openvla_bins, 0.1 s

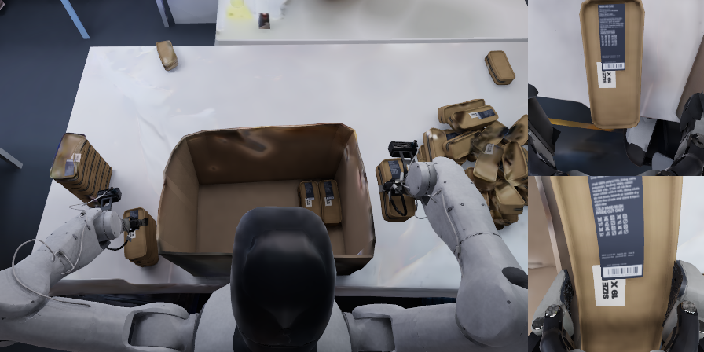R 388 39 1017, 1 11 99, 100 1 -1, 87. L -464 168 1181, -6 11 99, 98 -18 8, 119. Camera 1351, 0 -44 -90

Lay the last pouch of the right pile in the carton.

110 122 126 127 126 126 127 128 128 128 128 128 128 254
